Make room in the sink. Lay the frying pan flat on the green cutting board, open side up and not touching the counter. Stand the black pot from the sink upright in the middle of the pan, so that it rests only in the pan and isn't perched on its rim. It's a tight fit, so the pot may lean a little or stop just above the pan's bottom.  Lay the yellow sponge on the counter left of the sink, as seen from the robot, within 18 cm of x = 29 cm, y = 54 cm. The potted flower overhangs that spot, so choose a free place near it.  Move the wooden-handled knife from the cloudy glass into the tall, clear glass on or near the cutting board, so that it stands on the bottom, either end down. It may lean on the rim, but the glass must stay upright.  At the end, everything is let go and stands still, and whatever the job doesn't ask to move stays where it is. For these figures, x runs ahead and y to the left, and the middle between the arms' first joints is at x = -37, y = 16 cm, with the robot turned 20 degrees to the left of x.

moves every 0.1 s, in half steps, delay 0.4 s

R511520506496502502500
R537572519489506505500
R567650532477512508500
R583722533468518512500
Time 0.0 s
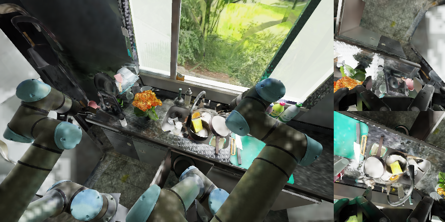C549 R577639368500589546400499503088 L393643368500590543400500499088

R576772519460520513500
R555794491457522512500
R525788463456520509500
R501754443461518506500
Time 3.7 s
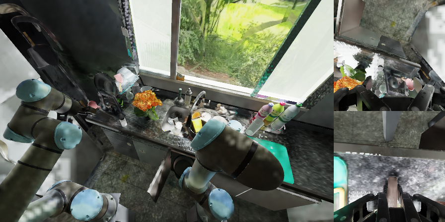C549 R591740362495600502404495528024 L393643368500590543400500499088

R504416514
R505416515
R507414521
R507414525
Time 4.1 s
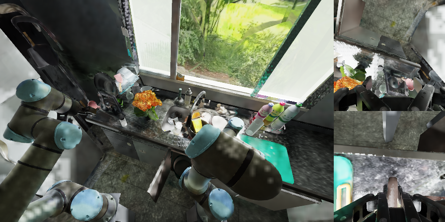C549 R591730362495600501404495528024 L393643368500590543400500499088

R510412533
R510412537
R513412544
R514414551
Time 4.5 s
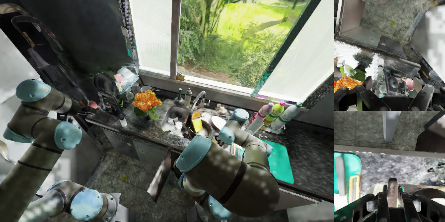C549 R592715366495600501404495528024 L393643368500590543400500499088

R517418558
R517422563
R519426566
R520430570
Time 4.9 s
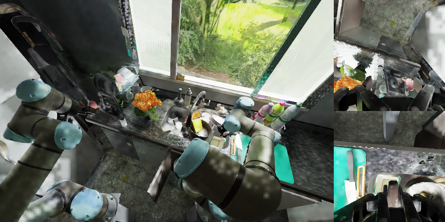C549 R595699373496600502404495528024 L393643368500590543400500499088

R522430573
R523426575
R523412538501510502490
R524398500501520502490
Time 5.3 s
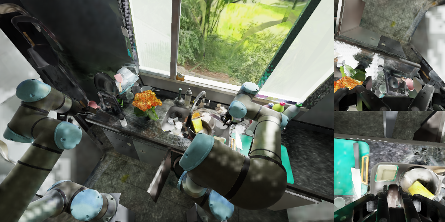C549 R598685385496600501404495528024 L393643368500590543400500499088

R523390459500528500490
R522388446500528500490
R522394436500528500490
R522396437502528499490
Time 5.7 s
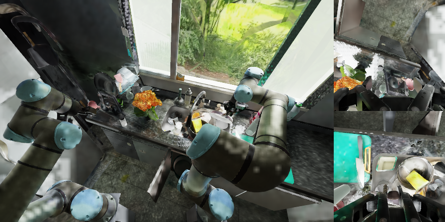C549 R602671393495600502406494533024 L393643368500590543400500499088

R517414449502522499490
R513430459500518500490
R506462480500510500490
R503482492
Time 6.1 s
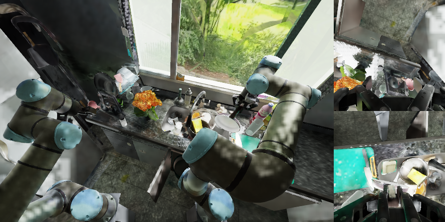C549 R606651383495600502413495549023 L393643368500590543400500499088

hold
hold
hold
R509498496499506503490
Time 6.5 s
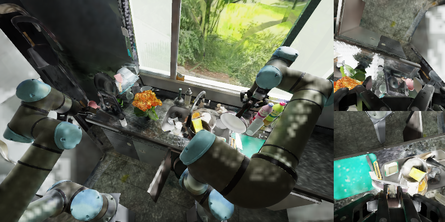C549 R608643378496600503417495556023 L393643368500590543400500499088

R533500485500526509490
R568500472500554520490
R601500457500582529490
R625496442498600536490
R638494427496614541490
